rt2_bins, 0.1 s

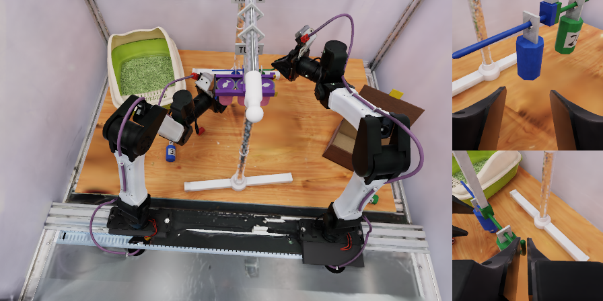R 486 -105 248, 59 80 -11, 80 -60 1, 5. L 438 59 153, 76 -65 7, -65 -76 4, 54. Camera -193 27 921, 46 2 -89, 6 -100 1

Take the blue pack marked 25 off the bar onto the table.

0 128 128 128 128 128 128 255 128 128 128 128 128 128 96
